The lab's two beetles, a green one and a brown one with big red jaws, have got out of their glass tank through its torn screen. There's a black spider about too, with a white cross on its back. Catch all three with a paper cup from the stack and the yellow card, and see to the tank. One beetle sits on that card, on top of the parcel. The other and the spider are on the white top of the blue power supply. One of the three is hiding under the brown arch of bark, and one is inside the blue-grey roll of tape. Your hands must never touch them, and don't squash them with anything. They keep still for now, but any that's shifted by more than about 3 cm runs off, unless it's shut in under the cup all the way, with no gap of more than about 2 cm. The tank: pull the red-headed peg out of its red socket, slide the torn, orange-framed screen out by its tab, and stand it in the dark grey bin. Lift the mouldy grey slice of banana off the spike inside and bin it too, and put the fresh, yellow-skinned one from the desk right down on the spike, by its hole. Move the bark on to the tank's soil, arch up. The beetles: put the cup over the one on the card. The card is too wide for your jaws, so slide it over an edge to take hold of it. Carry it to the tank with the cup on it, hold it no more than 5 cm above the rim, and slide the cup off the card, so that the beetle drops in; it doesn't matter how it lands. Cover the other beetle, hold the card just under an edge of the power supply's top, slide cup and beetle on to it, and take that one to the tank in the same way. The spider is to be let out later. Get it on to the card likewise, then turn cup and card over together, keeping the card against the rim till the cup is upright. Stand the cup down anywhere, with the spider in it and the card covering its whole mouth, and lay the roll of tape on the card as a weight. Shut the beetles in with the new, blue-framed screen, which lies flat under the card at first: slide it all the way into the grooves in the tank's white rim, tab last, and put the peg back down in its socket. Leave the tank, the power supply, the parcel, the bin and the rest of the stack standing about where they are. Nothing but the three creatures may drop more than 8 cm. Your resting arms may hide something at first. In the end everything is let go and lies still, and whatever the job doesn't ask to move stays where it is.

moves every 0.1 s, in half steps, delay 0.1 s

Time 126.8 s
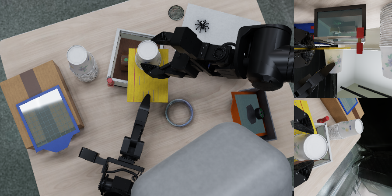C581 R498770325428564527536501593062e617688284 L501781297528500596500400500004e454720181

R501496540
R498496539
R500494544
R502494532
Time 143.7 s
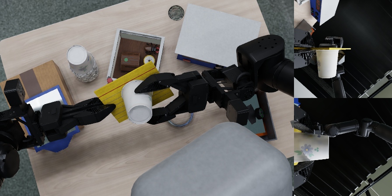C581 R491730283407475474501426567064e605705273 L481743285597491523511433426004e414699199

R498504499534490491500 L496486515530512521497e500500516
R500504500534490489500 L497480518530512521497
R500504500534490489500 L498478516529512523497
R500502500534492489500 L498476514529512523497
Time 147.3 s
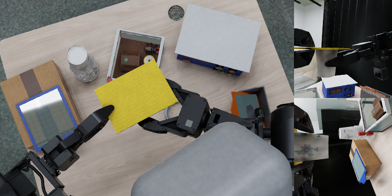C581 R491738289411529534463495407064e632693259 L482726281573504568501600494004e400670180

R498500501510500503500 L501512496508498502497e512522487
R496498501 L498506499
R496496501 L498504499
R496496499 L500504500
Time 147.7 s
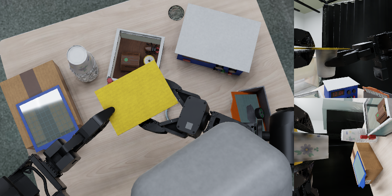C581 R491739289411527536463500407064e632694258 L482727280573500568500600500004e402674178

R498496499 L500504500
R498496499 L500504500
R498496499 L500504500
R498496499
R498496499
R498496499
R498496499
R498496499
R498496499
R508502515 L510508515
R520510532 L523516531500498500497
R534516549 L533522544500496500497
R540520557 L538524550500494500497
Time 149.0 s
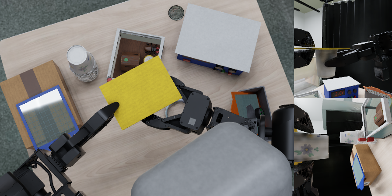C581 R494741292410526536463499407064e633692259 L485730285572501569499600500004e404680179

R537518556 L537522547
R541518553 L539524546501494498497
R548520553 L546526546
R551524556 L550530545500494500497
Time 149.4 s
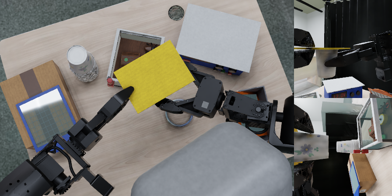C581 R502745302410526535463499407064e635689260 L493734294570500571499600500004e411693182

R533514538 L531520529
R536516537 L534520528
R546520544 L544524535498498499497
R555526550 L553530540498494499497
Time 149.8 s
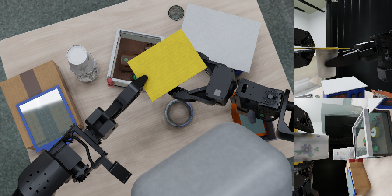C581 R510750310410526535463499407064e636687260 L501738301568500573499600500004e419702186

R536516537 L536520527
R538516535 L537520525
R548520544 L547526534500498500497
R557526551 L556532538500496500497
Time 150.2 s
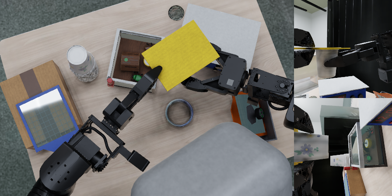C581 R518754316410526535463499407064e637686260 L510743308566500575499600500004e427709190

R538518535 L537522525
R538516535 L537520525499496498497
R548520542 L547524532
R559526549 L556530536500496500497
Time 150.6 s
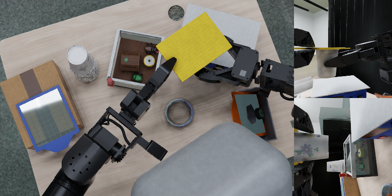C581 R527759323410526535464499407064e636687260 L519748314564500577499600500004e435715196

R538516535 L537520523
R541516532 L541520517498496499497
R551520533 L549524520
R555522534 L553526519501496498497
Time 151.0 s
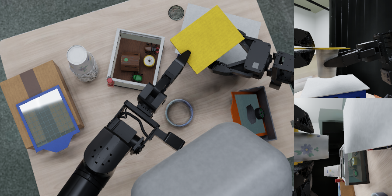C581 R535763328410526535464499407064e635689260 L528752320562501579499600500004e445719201

R540516528 L540520513e541512516
R528520520 L525524507
R518522517 L515526504
R517522515 L512526503
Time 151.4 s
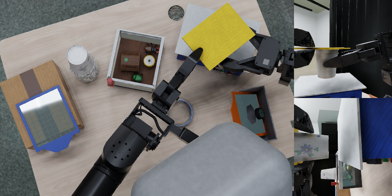C581 R542768331410526535464500407064e633692260 L535757322560500580500600500004e453721205

R515516514 L510520503
R513512514 L508516500
R509506513 L504510499500500500497
R507506512 L502510499
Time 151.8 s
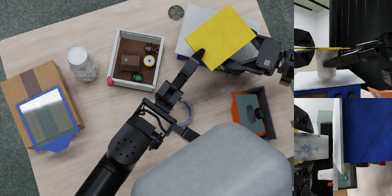C581 R544772332410526535464500407064e630695260 L536761323560500580499600500004e455721207

R505508512 L502512501
R505512512 L501514498e494498515
R506508510 L501512498e492496514
R506504510 L501508496
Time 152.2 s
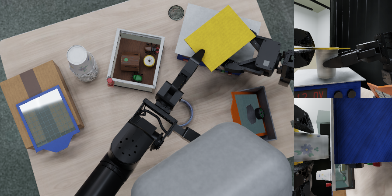C581 R544774332410526535463499407064e628697260 L536763323560500580500600500004e456721208

R506500510
R506496510
R506496510
R506496510
R506496510
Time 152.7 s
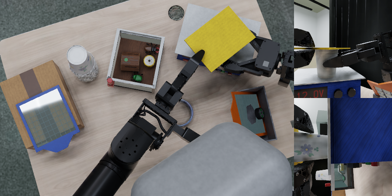C581 R544775332410526535463499407064e628698260 L536764323560500580499600500004e455721209

R504498509
R504498507
R503498505
R503500503
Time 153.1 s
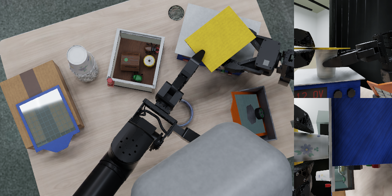C581 R544775332410526535463500407064e628697260 L537764323560500580500600501004e455721209

hold
hold
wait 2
L499502502498498499522
L499500502498498499522
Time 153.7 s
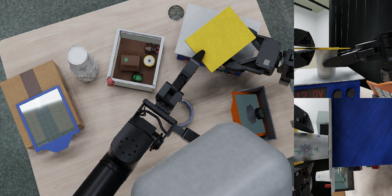C581 R544774333410526536463500407064e628697260 L537764323560500580500600500005e455721209

L500498500500500500518
R499512489 L503486505502500499507
R499510489 L503488505
R498508491 L503488505
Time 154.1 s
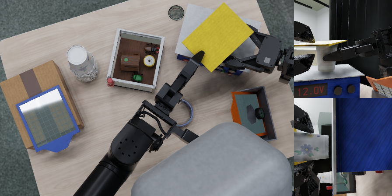C581 R544774334410525537462500407064e628697260 L536765322560502580499600499024e455721209

R500504494 L501492504
R501504496 L501494502
R501504498 L489498487
R501502498 L480498476
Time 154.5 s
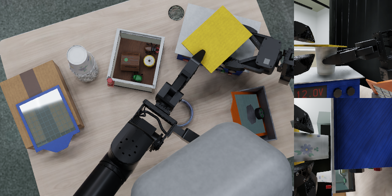C581 R544774333410525536463500407064e628697260 L536764322560501580499600500024e455721208

L477506471
L486504482
L490502485
L488500484
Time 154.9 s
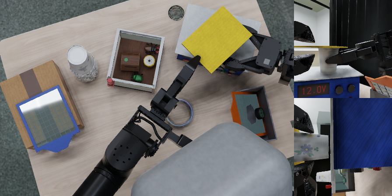C581 R544774333410526536463500407064e628697260 L533764318560501580499600500024e451721205

L488504482
L490504485
L490502485
L490502485
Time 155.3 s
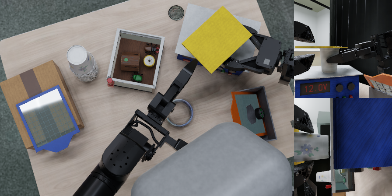C581 R544774333410526536463500407064e628697260 L531764316560501580499600500024e450720202

L489502487
L494502492
L497502495
L499502496
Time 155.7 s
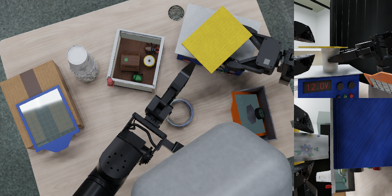C581 R544774333410526536463500407064e628697260 L530764314560501580499600500024e448720201

hold
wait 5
R500502500 L493500496498498493495
R500506500 L485502494493496488495
R498504499 L477508485487492480500
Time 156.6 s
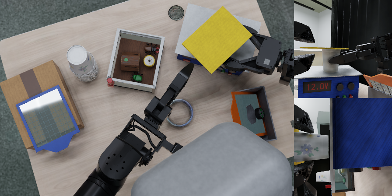C581 R545775333410526536463500407064e628697260 L528764313559500581504600497021e448720199

L472506482484490475500
R499500502500500500521 L470508479483490472500
R499500502500500500521 L466506480481490470500
R499500502500500500517 L467508478481490470500
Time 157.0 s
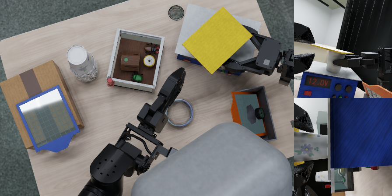C581 R544775333410526536463500407073e628698260 L523765310553499585522597488020e448720195

R499500502500502500507 L467506478483490470500
R519500493 L467506478482490468500
R538500483 L467506478482490468500
R560502477 L467508478483490470500
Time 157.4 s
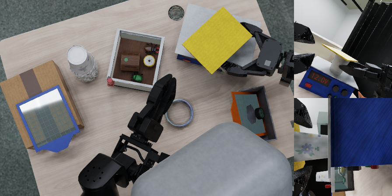C581 R546775332410525536463500407085e628697259 L516766306546499589545587478020e447719189

R573504476 L467508476485490471500
R552504485 L480504484491494481500
R550496485 L483506485492494483500
R557480480 L480506484489492478500
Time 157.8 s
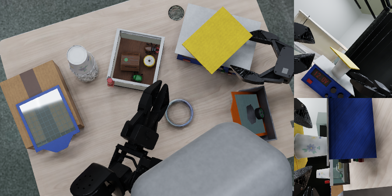C581 R557775327410526536463500407085e632695256 L510767303540499592561575474020e446718185

R561484482 L478510482489494480500
R539478480486508505507 L475512479490494476500
R525468478473516509507 L470512475490492470500
R508468477468518512506 L467516470488490468500
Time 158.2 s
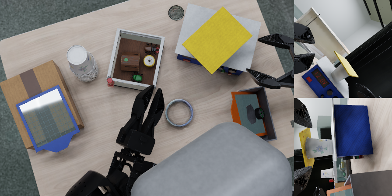C581 R567771324412526539458493409087e637689254 L505768299535499594575560473020e446718182

R496474478468516512500 L467516470489490466500
R487476480468516512500 L469516469489490466500
R488476484468518512500 L469516469489490466500
R484476483468518512500 L472514467489490466500
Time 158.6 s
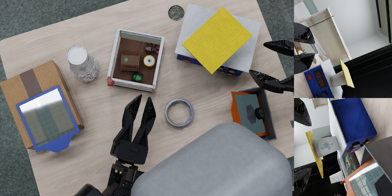C581 R566766321415529544449469420092e644677254 L498770294527498596590537475020e447717179

R484476483468518512500 L472516467491490466500
R483476485470518512500 L474516466493490465500
R484478483470518512500 L475518464493490465500
R484482483468518512500 L475518462491490466500
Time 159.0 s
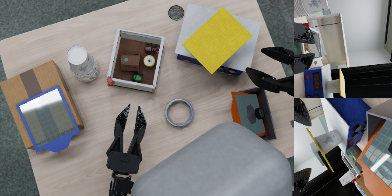C581 R563761319418532548442447437092e647669256 L491772288519497598598511482020e449717177

R484482483468518512500 L477516463493490467500
R481482485470520512500 L479514463495492465500
R482486483469520514500 L477516463496492464500
R483488481471520515500 L477516463495490465500e527502485
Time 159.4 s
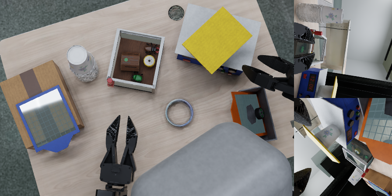C581 R560758316423536553441430460092e648663257 L484774281510498599598485490020e453718175

R483490481471520515500 L481516464495490465500e526500482
R483492481471520515500 L476514466497490464500
R483492481472520513500 L476512466497490464500
R483494481472522513500 L480510468497490464500
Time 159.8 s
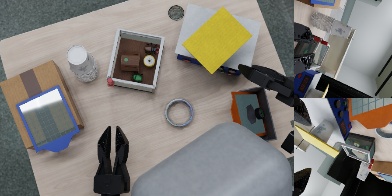C581 R557756313427539556445418485092e649660258 L477777274501499600591460499020e457718173

R480496482471522515500 L479506469501492465500
R481498480473522515500 L474506472503490466500
R481498480473522515500 L472508474501490465500e513488468
R479502478473524515500 L473508476502490463500e511486468
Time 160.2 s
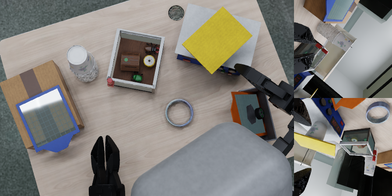C581 R554755310432543560453412510092e649660257 L471780268494500600578437505020e458716169

R479502480473524515500 L459506476504484464500
R475504477472524517500 L462506479505486466500
R477502479475524516500 L462508479507488467500
R477502479475524516500 L460508481509488467500
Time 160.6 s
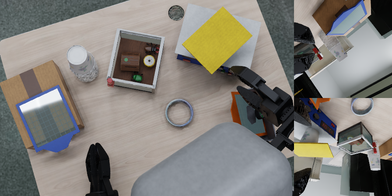C581 R550756306438548562467412535092e648664256 L464782263485500599558419509020e459714163

R476502481474524518500 L457508484509486467500
R476504483476526518500 L456506486509486467500
R476506483477526516500e493542471 L458506486511486468500
R476508481477526516500 L456508486511486468500
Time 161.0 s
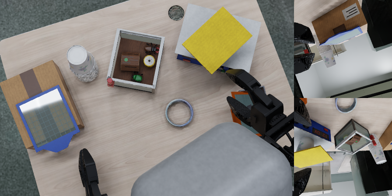C581 R546758302444552564486417555092e647671253 L456784260475499597535407508020e458712161

R480510482477526516500 L456508486511486468500
R478510483477526516500 L460506487510486470500
R477510485477526516500 L462506487510486472500
R475512485477526516500 L469504492508490477500
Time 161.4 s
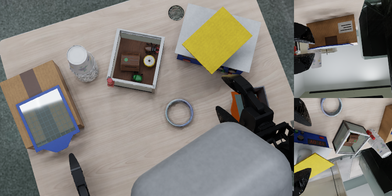C581 R542761298450558565506428569092e645680246 L447786257465499594511401503020e458711159

R477516487477526516500 L475504493505492483500
R477518487477528516500 L485502496502496492500
R480522490479528515500 L496498499
R480526490479528515500 Le509500496
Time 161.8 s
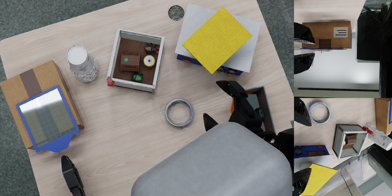C581 R537765294456563564528442577092e640690239 L443787256461500592500400500020e457711159

R484532489477528515500
R482534491477528515500 L499502498
R481538493478530513500
R481542495478530513500e445544437
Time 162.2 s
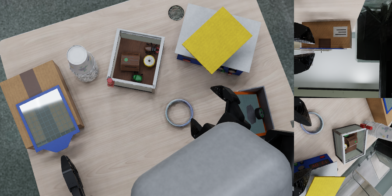C581 R532771292461569561549459577092e632699228 L443787256461500592500400500020e458711158

R481546495479530515500
R483554493477530515500
R483558493478530513500
R482554497480532511500
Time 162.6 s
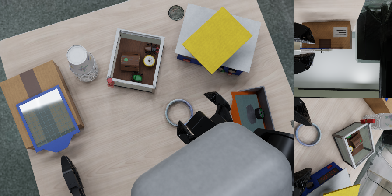C581 R527781290466574558568477569092e620707217 L443787256461500592501400500020e458711158

R485550496482528512500
R490536497487518509500
R496530499488514505500
R492526500490514506500
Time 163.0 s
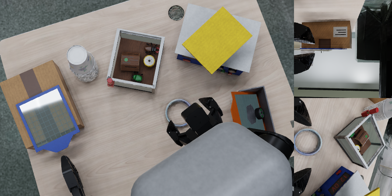C581 R524790289470578555580490559092e610712211 L443787256461500592501400500020e458711158

R494524500493514504500
R496520501493512504500
R496516501493508504500
R498514501495508503500
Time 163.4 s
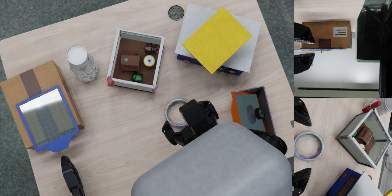C581 R522794289472581552585496552092e605713209 L443787256461500592501400500020e458711158

R498514501495508503500e499504512
R496514499495508503500e502504515
R498512501497506503500
R496508499
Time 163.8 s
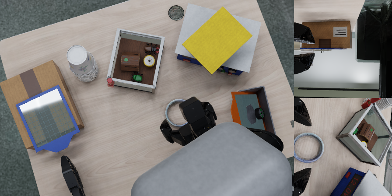C581 R522797289473581552588499547092e604714210 L443787256461500592501400500020e458711158

R500504500
hold
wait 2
R500518506 L494500513
R502532509 L490500522
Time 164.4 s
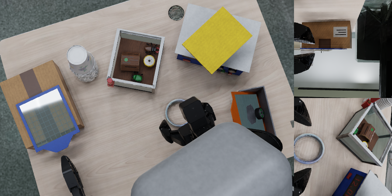C581 R521798289473581551588500547092e603714210 L443787256461500592500400500020e458711158

R502526507 L490498520
R499520504e504506522 L491498518
R497520503e506506524 L491500518
R502524501 L491498518
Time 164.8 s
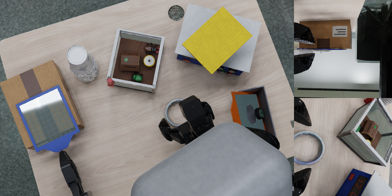C581 R521803291473581551589501546092e603715213 L442787260461500592500400500020e457712160

R501520498 L492498512
R499514498 L495500509
R498512499 L495500511
R498512499e505504518 L494500513
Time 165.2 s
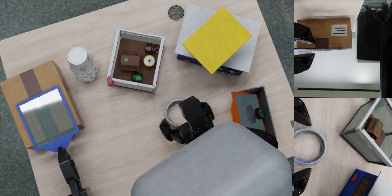C581 R522806291473582551589500546092e603716215 L441787262461500592501400500020e457712161

R498514499e507504521 L494498513
R500512500 L495498509
R501504498499498498479 L496498505500500500480
R501500498499498498479 L497498503502500501480
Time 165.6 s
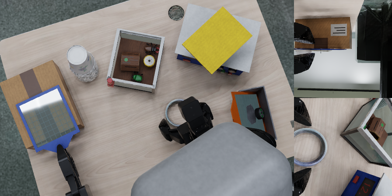C581 R521809291473582551589500547090e604716217 L440787263461500592500400500017e456713162

R499498502500500500482 L497498503502500501487
R499498502502500501492
R500500500500500500492
R501502496500498500492
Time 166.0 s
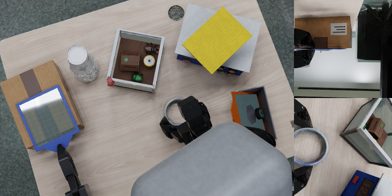C581 R521808291473582551588500547079e604716217 L440787264461499592501400500003e456713162

hold
hold
hold
hold
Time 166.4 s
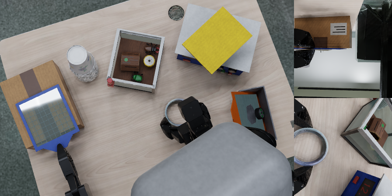C581 R521808291473582551588500547079e604716217 L440787264461499592501400499003e456713162

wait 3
R500482500
R500462500
R499428504502496499490
R501408504505490497490
R498392506507486498490
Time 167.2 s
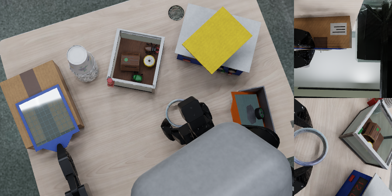C581 R521799289472582550587499550079e607715217 L440787264461499592501400499003e456713162

R501388504507486496490
R503382513509484498490
R506382522508482502490
R519390545510480503490
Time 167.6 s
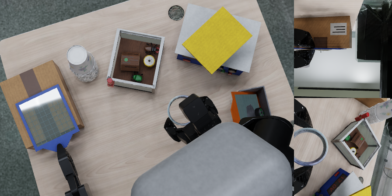C581 R522778289468581549580495560079e613713220 L440787264461499592501400499003e456713162

R527394561511478505490
R538412579509478507490
R543424591506478508490
R547448592505484504490
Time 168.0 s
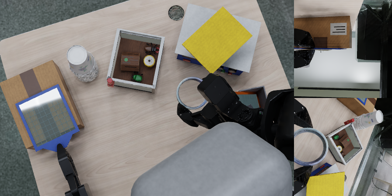C581 R527760299456578544568497573079e621709231 L440787264461499592501400499003e456713162

R543466584502488499490
R538478573498488499490
R539486577499492498490
R542496574497492495490
